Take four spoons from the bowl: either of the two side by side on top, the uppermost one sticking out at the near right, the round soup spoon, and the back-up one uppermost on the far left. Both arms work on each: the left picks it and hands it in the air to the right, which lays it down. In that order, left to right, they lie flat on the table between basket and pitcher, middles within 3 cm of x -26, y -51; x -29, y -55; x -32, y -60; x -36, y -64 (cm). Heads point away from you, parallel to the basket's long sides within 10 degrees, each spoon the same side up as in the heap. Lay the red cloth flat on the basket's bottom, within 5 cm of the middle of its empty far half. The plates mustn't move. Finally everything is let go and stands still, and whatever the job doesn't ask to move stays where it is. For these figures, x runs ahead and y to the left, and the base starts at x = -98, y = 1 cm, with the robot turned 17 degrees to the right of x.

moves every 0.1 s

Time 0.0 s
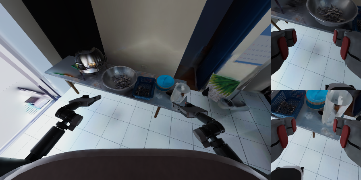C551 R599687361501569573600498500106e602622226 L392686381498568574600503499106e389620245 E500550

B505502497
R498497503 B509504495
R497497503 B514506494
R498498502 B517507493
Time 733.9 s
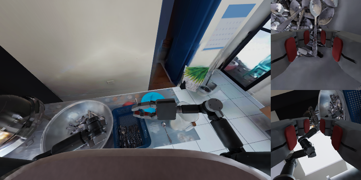C551 R494639319403522508518592466032e603618252 L413713312472594517592521532035e401620250 E500550

hold
R500500500500500500507
L500499500500500500508
hold
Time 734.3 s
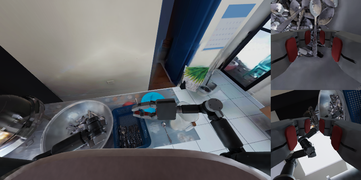C551 R494639319403522508518592466033e603618252 L413713312472594517592521532030e401620250 E500550

R500500500500500500505
L500500500500500500509
hold
hold
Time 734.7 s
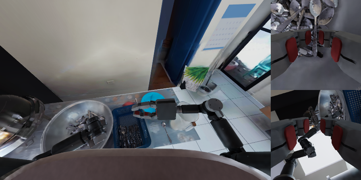C551 R494639319403522508518592466036e603618252 L413713312472594517592521532032e401620250 E500550

L500499500500500500509
hold
hold
L500500500500500500507
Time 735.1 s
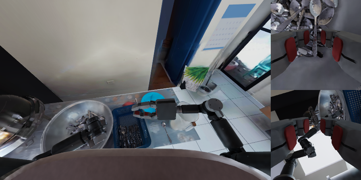C551 R494639319403522508518592466034e603618252 L413713312472594517592521532037e401620250 E500550

hold
hold
R500499500500500500506 L500499500500500500508
hold
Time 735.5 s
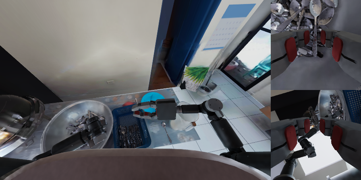C551 R494639319403522508518592466033e603618252 L413713312472594517592521532037e401620250 E500550

hold
R500499500500500500505 L500500500500500500505
L500500500500500500505
hold
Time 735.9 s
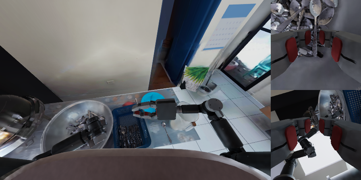C551 R494639319403522508518592466029e603618252 L413713312472594517592521532030e401620250 E500550

R500500500500500500505 L500499500500500500505
L499501503499500500491
L498502505498499499485
L497502506498499498500
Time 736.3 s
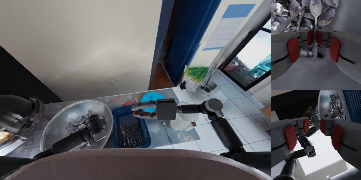C551 R494639319403522508518592466036e603618252 L413714313473595515592521532019e401620252 E500550

L497502506498499498507
L497501505
L498500505499499499500e504498504
L499501503
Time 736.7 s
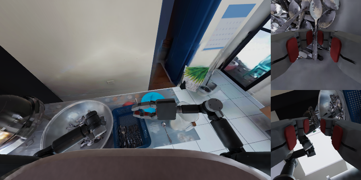C551 R494639319403522508518592466035e603618252 L412715315475596513592520533022e401619254 E500550

L499501503498499499500
L498501503
L499500504499499499500
L499501503499499499505
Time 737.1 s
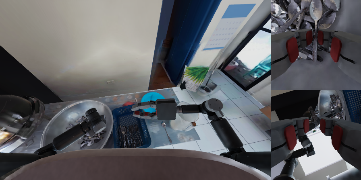C551 R494639319403522508518592466036e603618252 L411716316476596511592520534022e401618256 E500550

L499500503
R500499500500500500505 L499500502
L499501502499500499505
L499501502
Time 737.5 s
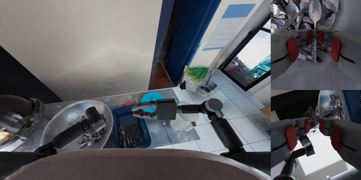C551 R494639319403522508518592466032e603618252 L411716318477597509592519534020e401617258 E500550

L499500503
L499500502499499499500
L499500502
L499500502
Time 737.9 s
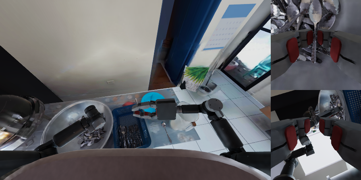C551 R494639319403522508518592466030e603618252 L411716318478597508592518535021e401617259 E500550

R500500500500500500506 L499501502499500500500
L499501502499500499505
L499500502
R500500500500500500507
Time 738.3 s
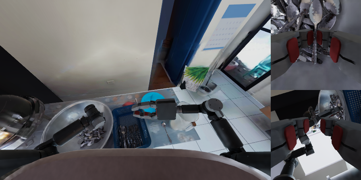C551 R494639319403522508518592466037e603618252 L410717319478597507592518535019e401616260 E500550

hold
hold
R500499500500500500506
hold
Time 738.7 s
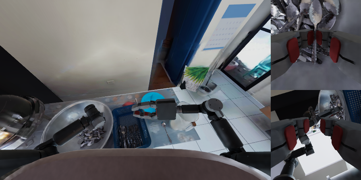C551 R494639319403522508518592466036e603618252 L410717319478597507592518535017e400616260 E500550

hold
R500500500500500500505
hold
hold
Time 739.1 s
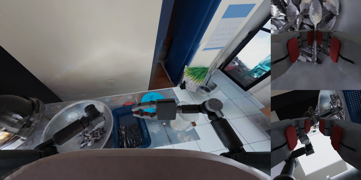C551 R494639319403522508518592466032e603618252 L410717319478597507592518535020e401616260 E500550

L500499500499499500505
hold
hold
hold
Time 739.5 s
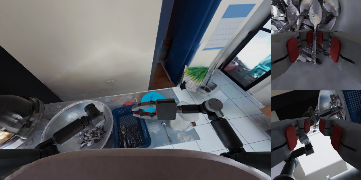C551 R494639319403522508518592466030e603618252 L410717319478597507592518535020e401616261 E500550

R500499500500500500506
hold
hold
R500500500500500500506 L500500500500500500505
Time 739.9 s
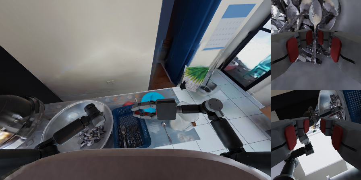C551 R494639319403522508518592466036e603618252 L410717319478597507592518535022e401616261 E500550

hold
hold
hold
hold
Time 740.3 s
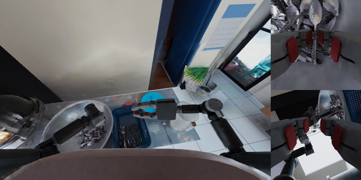C551 R494639319403522508518592466035e603618252 L410717319478597507592518535021e401616261 E500550

hold
hold
R500499500500500500505
hold
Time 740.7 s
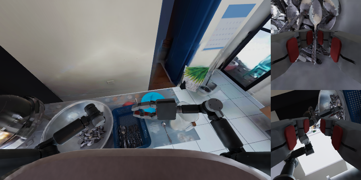C551 R494639319403522508518592466036e603618252 L410717319478597507592518535022e401616261 E500550

hold
hold
hold
hold
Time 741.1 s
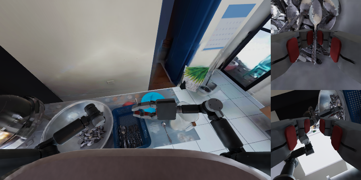C551 R494639319403522508518592466032e603618252 L410717319478597507592518535019e401616261 E500550

hold
R500500500500500500505
hold
hold
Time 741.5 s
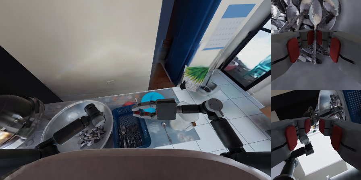C551 R494639319403522508518592466033e603618252 L410717319478597507592518535019e401616261 E500550

R500500500500500500505
hold
hold
hold
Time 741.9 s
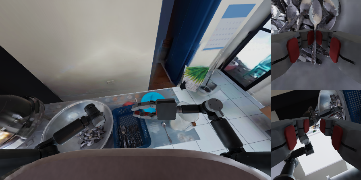C551 R494639319403522508518592466036e603618252 L410717319478597507592518535020e401616261 E500550

L500499500500500500505
hold
hold
hold
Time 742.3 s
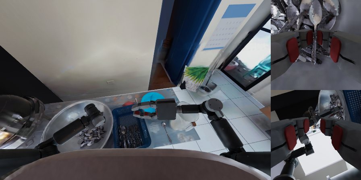C551 R494639319403522508518592466036e603618252 L410717319478597507592518535020e401616261 E500550

hold
hold
R500499500500500500507
L500500500500500500506
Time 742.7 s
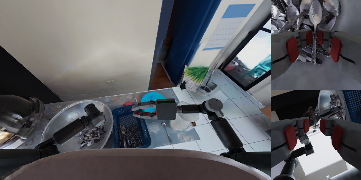C551 R494639319403522508518592466032e603618252 L410717319478597507592518535022e401616261 E500550

hold
R500500500500500500505
hold
hold
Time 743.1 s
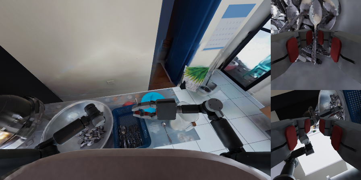C551 R494639319403522508518592466032e603618252 L410717319478597507592518535020e401616261 E500550

hold
hold
hold
hold
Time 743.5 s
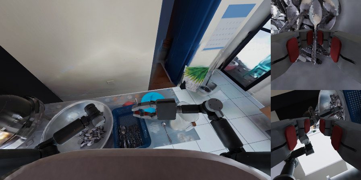C551 R494639319403522508518592466034e603618252 L410717319478597507592518535019e401616261 E500550

R500499500500500500505
L500499500500500500505
hold
R500499500500500500507
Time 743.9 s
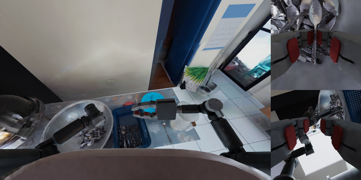C551 R494639319403522508518592466037e603618252 L410717319478597507592518535017e401616261 E500550

hold
hold
R500500500500500500505 L500501500
L499502500
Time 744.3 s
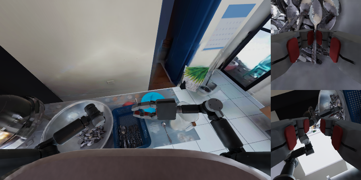C551 R494639319403522508518592466034e603618252 L410717319478597507592518535020e401616261 E500550

L499502500500500500508
L500502501
R500499500500500500506 L499502500
L499502500500500500505
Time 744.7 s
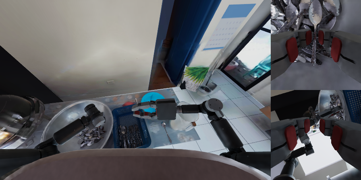C551 R494639319403522508518592466033e603618252 L410718319479597507592518535025e401616261 E500550

L499502500
L499502500
L499502500
L499502501
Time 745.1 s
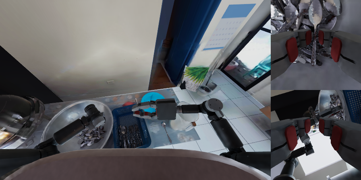C551 R494639319403522508518592466033e603618252 L410719319479597507592518535024e400616261 E500550

R500500500500500500506 L500502500
L500502500
L499502500
R500500500500500500506 L499502500
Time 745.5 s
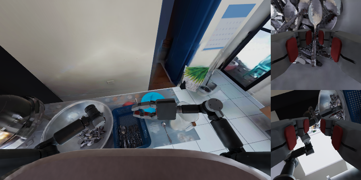C551 R494639319403522508518592466036e603618252 L410720320479597507592518535022e400616261 E500550

L500502500
L500502501
L499502501
hold
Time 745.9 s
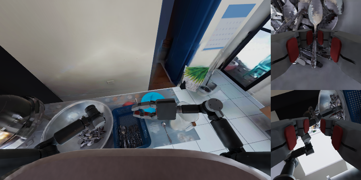C551 R494639319403522508518592466037e603618252 L409721320479597507592518535022e400616261 E500550

L500502500
L500502500
R500499500500500500506 L499502500
hold
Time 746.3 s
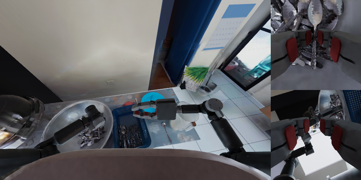C551 R494639319403522508518592466032e603618252 L409721320479597507592518535023e400616261 E500550

L500502500
R500500500500500500505 L500502500
L499502500
L500500500
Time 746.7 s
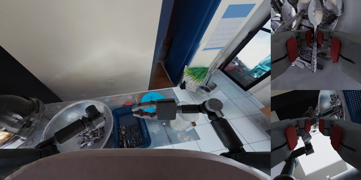C551 R494639319403522508518592466032e603618252 L409722320479597507592518535023e400616261 E500550

R500500500500500500505 L500500500
L500500500
L500498500
L500498500
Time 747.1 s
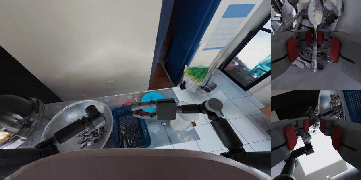C551 R494639319403522508518592466036e603618252 L409722320479597507592518535023e400616261 E500550

hold
hold
hold
R500499500500500500506
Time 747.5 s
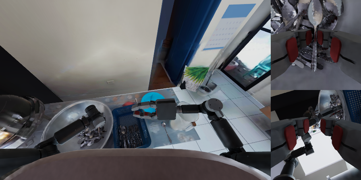C551 R494639319403522508518592466037e603618252 L409721320479597507592518535023e400616261 E500550

hold
hold
hold
hold
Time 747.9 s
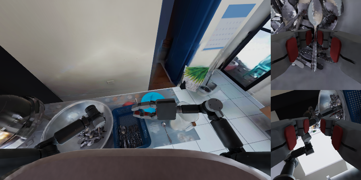C551 R494639319403522508518592466037e603618252 L409721320479597507592518535023e400616261 E500550

hold
hold
hold
hold
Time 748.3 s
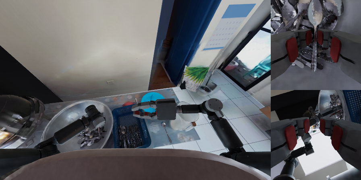C551 R494639319403522508518592466032e603618252 L409721320479597507592518535023e400616261 E500550

hold
R500500500500500500506
hold
hold
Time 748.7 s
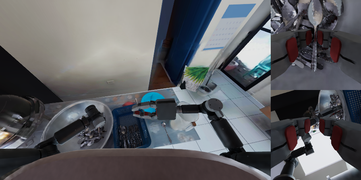C551 R494639319403522508518592466031e603618252 L409721320479597507592518535023e400616261 E500550

hold
hold
hold
hold
